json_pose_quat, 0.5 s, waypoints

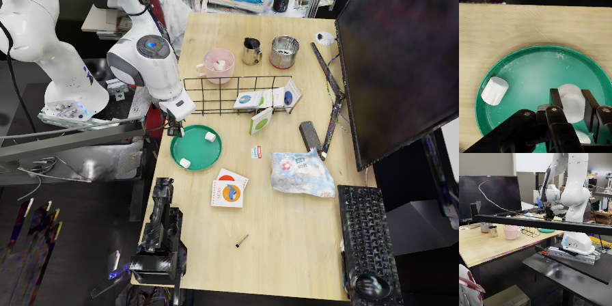R 338 -179 88, 0 -1 -100, 13 99 -1, 23. Camera 468 -647 822, 4 45 -89, 100 -7 1
{"arm": {"position": [0.338, -0.179, 0.088], "rotation": [0.001, -0.063, -0.998, 0.004], "gripper": 0.023}}

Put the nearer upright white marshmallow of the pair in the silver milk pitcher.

{"arm": {"position": [0.399, -0.089, 0.158], "rotation": [0.001, -0.065, -0.998, 0.000], "gripper": 0.024}}
